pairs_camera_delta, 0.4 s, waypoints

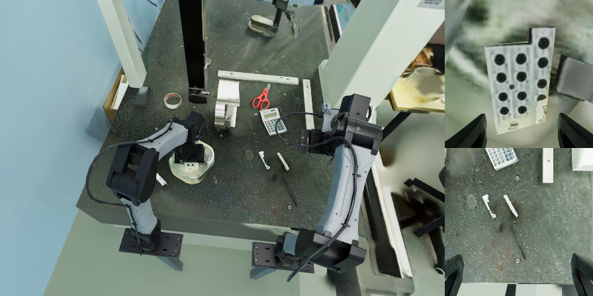R 287 -7 748, 0 8 100, 100 9 -1, 98. L -123 54 986, 1 47 88, 100 0 -1, 63. Camera 932, 2 -52 -85

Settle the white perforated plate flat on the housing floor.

R: position x=+0 y=+0 z=+0 | L: position x=+0 y=+11 z=+20 rotation rx=-3.4 ry=-1.3 rz=+0.7 grip=+1
